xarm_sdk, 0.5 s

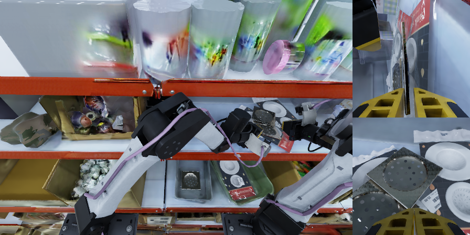R 343 -426 394, 85 22 -48, 24 -97 -2, 0. L 315 -316 367, 34 -88 -33, -28 24 -93, 8. Camera -96 22 874, 70 -2 -72, 0 -100 2
right.set_servo_cartesian([343.0, -426.3, 394.1, -178.1, -61.4, 12.3])
right.set_gripper_position(0)
left.set_servo_cartesian([315.2, -316.5, 367.1, -109.3, -9.5, -155.7])
left.set_gripper_position(74)

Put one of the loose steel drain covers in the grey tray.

right.set_servo_cartesian([343.0, -426.2, 394.1, -178.0, -61.6, 12.3])
left.set_servo_cartesian([295.3, -275.4, 394.3, -108.8, -11.8, -154.1])
left.set_gripper_position(0)
